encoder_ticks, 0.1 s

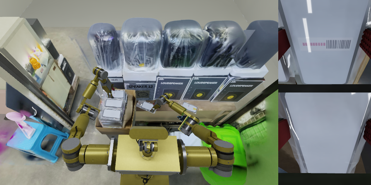R joints -52 102 -144 46 31 -62 -23, 567 -76 18, 14 30 -94, -92 39 -1, 80. L joints -147 -84 124 -67 -44 106 -125, 584 307 265, 1 -20 -98, 100 0 1, 78. Camera -128 23 1432, 53 3 -85, 2 -100 -2
1461,3211,410,2571,2404,1347,1791,80,376,1091,3463,1290,1546,3255,631,78

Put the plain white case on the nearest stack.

1461,3211,410,2571,2404,1347,1791,81,376,1091,3463,1290,1547,3255,631,66
